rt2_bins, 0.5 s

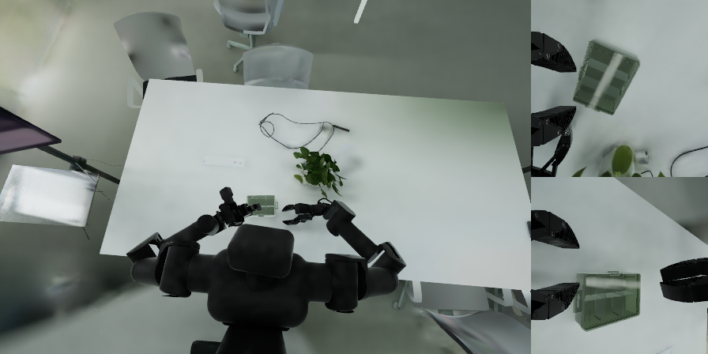R 260 -103 100, -9 70 -71, 99 12 0, 50. L 269 56 164, 26 -42 -87, 45 -74 50, 49. Camera 67 -8 1360, 31 2 -95, 7 -100 0

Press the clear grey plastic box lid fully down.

1 128 128 128 128 128 128 134 128 128 128 128 128 128 134
